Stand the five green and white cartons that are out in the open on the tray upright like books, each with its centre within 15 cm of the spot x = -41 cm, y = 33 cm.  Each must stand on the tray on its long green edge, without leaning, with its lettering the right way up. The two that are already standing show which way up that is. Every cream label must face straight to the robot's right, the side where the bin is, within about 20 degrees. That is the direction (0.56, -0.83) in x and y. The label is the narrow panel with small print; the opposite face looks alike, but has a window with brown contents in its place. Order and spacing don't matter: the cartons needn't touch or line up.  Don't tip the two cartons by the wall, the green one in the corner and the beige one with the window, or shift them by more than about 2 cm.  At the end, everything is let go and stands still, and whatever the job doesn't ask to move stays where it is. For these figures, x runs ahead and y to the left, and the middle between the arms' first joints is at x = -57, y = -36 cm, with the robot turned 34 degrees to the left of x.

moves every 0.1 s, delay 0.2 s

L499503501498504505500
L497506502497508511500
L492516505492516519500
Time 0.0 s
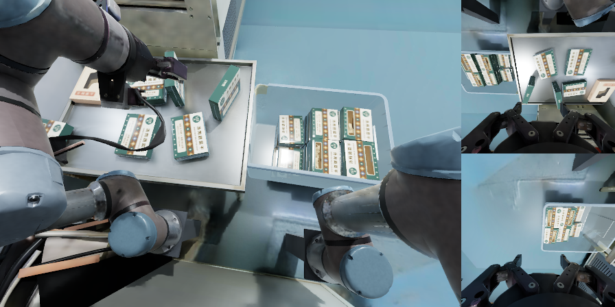C570 R682609302509587549401501516088 L454586331507588547401501514087

L488525507489523526500
L481538511484531531500
L477549512480536534500
L473557513476541533495
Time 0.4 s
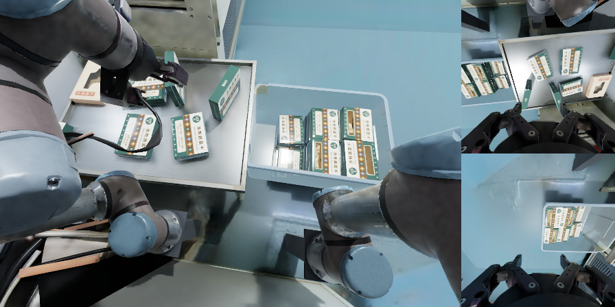C570 R682609302509587549401501516088 L453589332500591542404488525087

L470562514474543531495
L467565513472545527491
L465568513471547523491
L464570511472548518491
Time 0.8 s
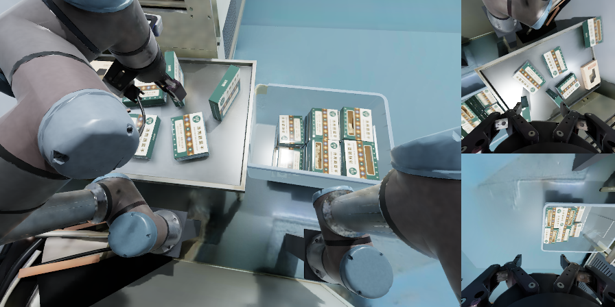C570 R682609302509587549401501516088 L447601336485595528423471557085

L463571511472549513492
L462573509474550509491
L460574508476550505491
L459574506479548501491
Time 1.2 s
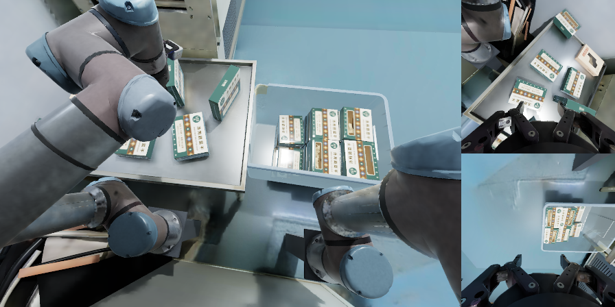C570 R682609302509587549401501516088 L438618339476596513457478587076

L458574505482545499491
L455577503487533498491
L452579501492523498491
L449580498495513499495
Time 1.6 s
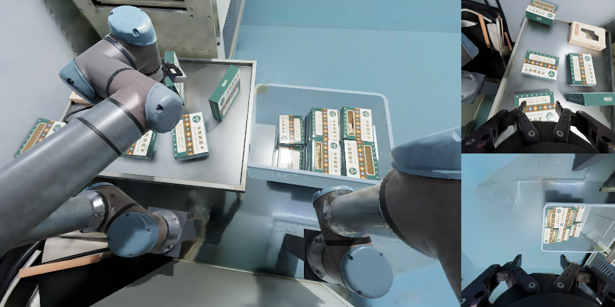C570 R682609302509587549401501516088 L429635341477597504495495600067

L447580495498507499500
L453569493499503500500
L460558492
L472539493
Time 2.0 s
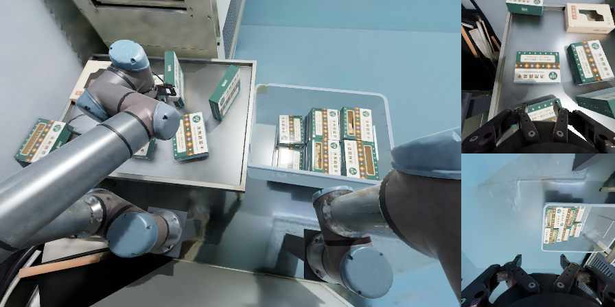C570 R682609302509587549401501516088 L417654341479598502510500599061

L482525495
L490513497
L495507498
L497503499
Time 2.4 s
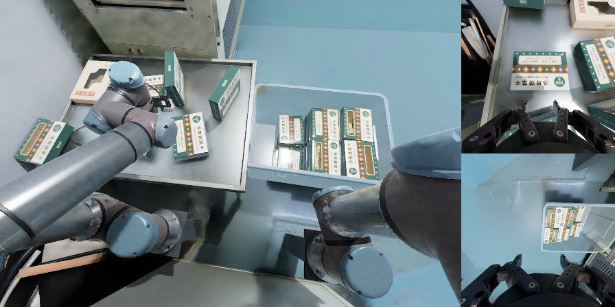C570 R682609302509587549401501516088 L410665339479598502511500599060

L498502500
hold
hold
hold
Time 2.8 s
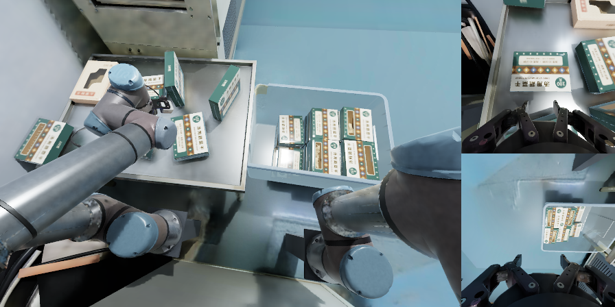C570 R682609302509587549401501516088 L409666339479598502511500599060

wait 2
L499511500
L497522501
L495534501
L493542502
L493544501
L493543501
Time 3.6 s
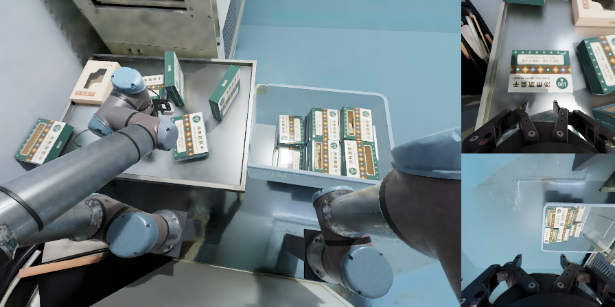C570 R682609302509587549401501516088 L408671339479598502511500599060

L490537501
L487530501
L481521502
L476513502
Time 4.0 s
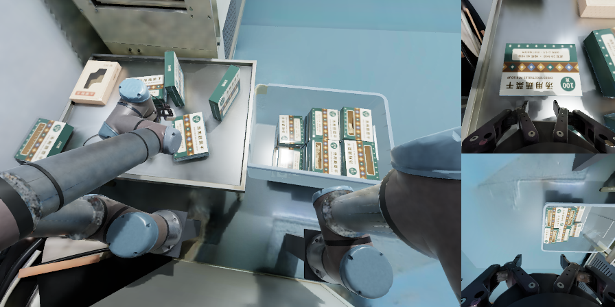C570 R682609302509587549401501516088 L406681340479598502511500599060

L466507503
L458504504
L449502505
L442500507
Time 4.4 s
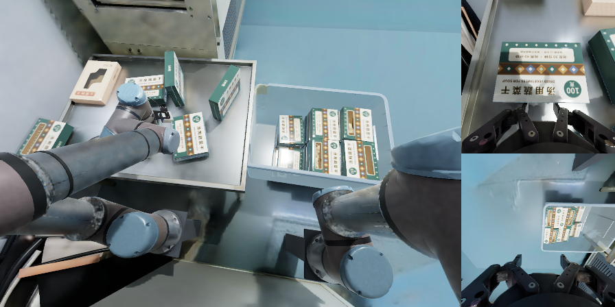C570 R682609302509587549401501516088 L402685340479598502511500599060

L438500507
L435499508
L434499508
L433499508
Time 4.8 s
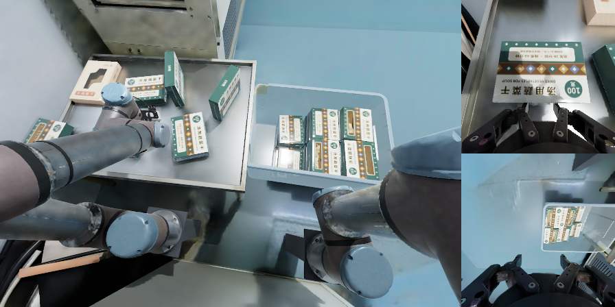C570 R682609302509587549401501516088 L388685341479598502511500599060

L433500508
L432500508
L435500507
L438500507
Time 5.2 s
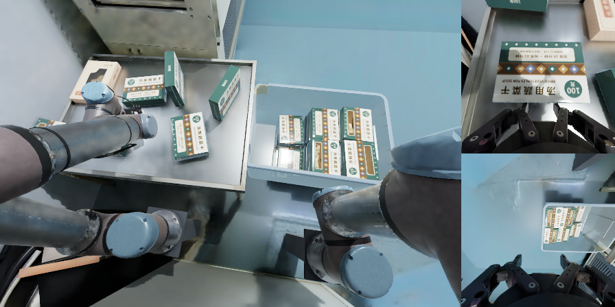C570 R682609302509587549401501516088 L374685343479598502511500599060

L448500506
L457499505
L470499504
L482499503
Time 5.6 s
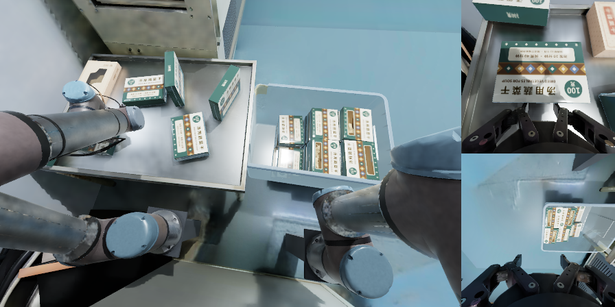C570 R682609302509587549401501516088 L357686345479598502511500599060

L490499502
L495500502
L498500502
hold
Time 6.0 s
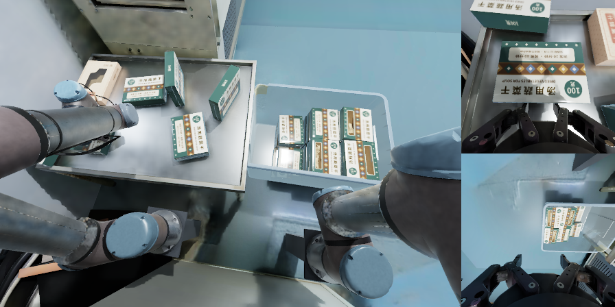C570 R682609302509587549401501516088 L351685345479598502511500599060

hold
hold
hold
hold
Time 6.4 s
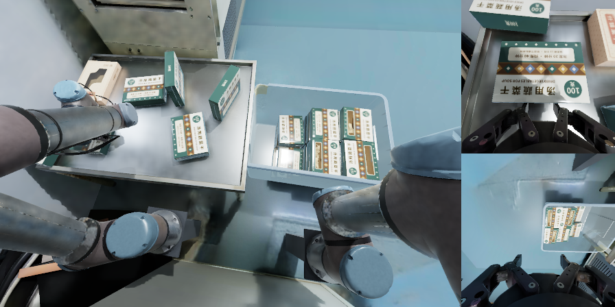C570 R682609302509587549401501516088 L351685346479598502511500599060

hold
L503489499
L506479499
L511466502500495499500
L515456505500489499500
L522454520500477499500
L527454534500467500500
L530461551500458500500
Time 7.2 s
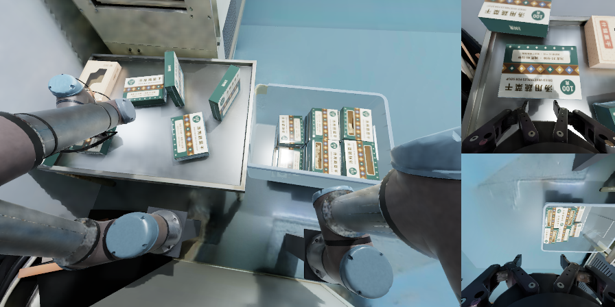C570 R682609302509587549401501516088 L353679346479598501507500600060

L531468563500453500500
L531477572500450500500
L531484578500449500500
L531489582500450500500
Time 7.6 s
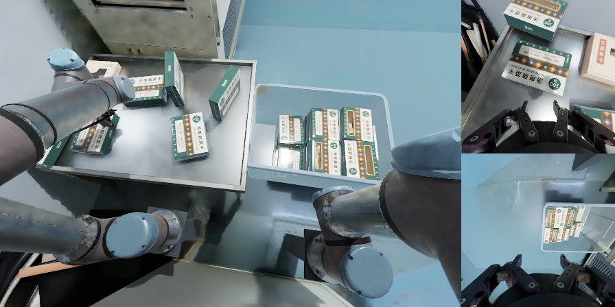C570 R682609302509587549401501516088 L360669357481598495476500597060

L531493585500450500500
L531497587499451500500
L531499588499452500500
L531500589499453500500
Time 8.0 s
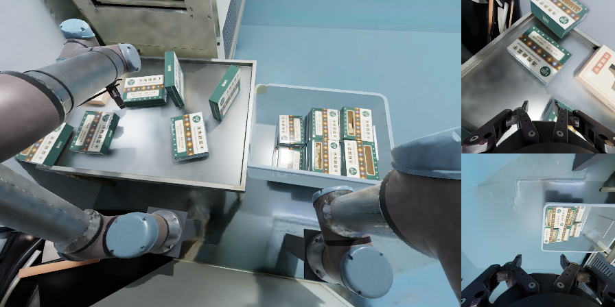C570 R682609302509587549401501516088 L367666376484598488438500579060

L531501590499454500500
L532502591499454500500
L532502591499455500500
L532502587499457500500
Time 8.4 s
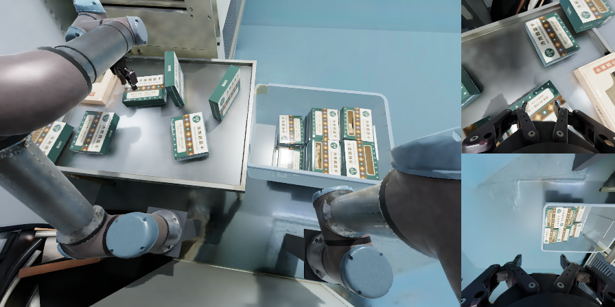C570 R682609302509587549401501516088 L374666398491598483413500549060

L531502582499459500500
L526502567499465500500
L522503553499471500500
L515502534499480500500
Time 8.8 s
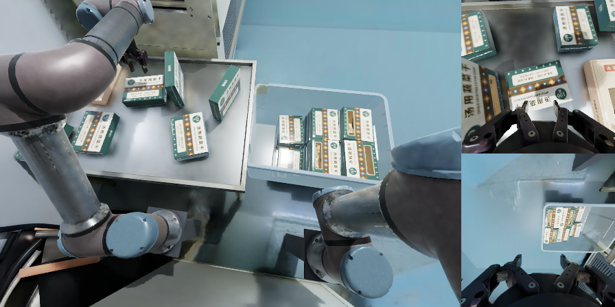C570 R682609302509587549401501516088 L382666420498598480401500514060

L509502520499488500500
L505501510500493500500
L503501504500497500500
L502501502
